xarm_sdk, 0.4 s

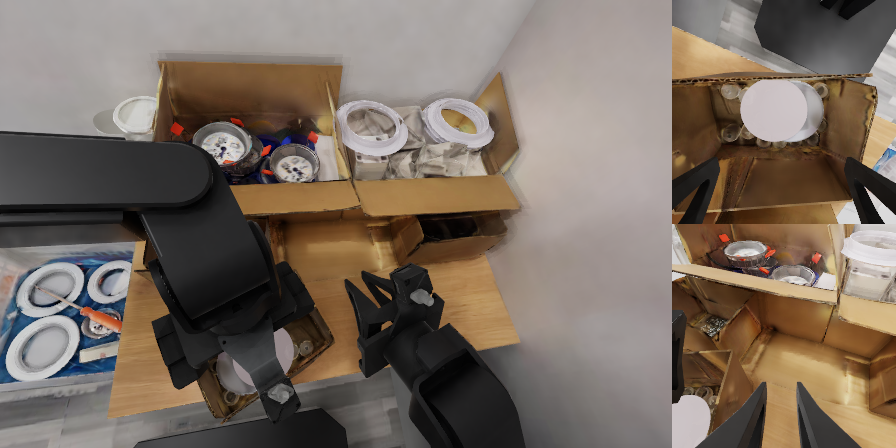R 348 -241 141, 85 32 -42, 35 -94 1, 22. L 308 -100 120, -12 -1 -99, -41 91 4, 97. Camera 237 -144 503, 47 -19 -86, -14 -98 14
right.set_servo_cartesian([347.7, -240.5, 141.1, 179.1, -65.2, 21.5])
right.set_gripper_position(190)
left.set_servo_cartesian([307.7, -100.3, 119.6, 177.7, -6.8, -155.2])
left.set_gripper_position(822)

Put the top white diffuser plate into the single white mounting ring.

right.set_servo_cartesian([347.7, -240.6, 141.0, 179.1, -65.2, 21.4])
right.set_gripper_position(199)
left.set_servo_cartesian([309.6, -105.0, 130.4, 179.7, -7.6, -154.9])
left.set_gripper_position(829)
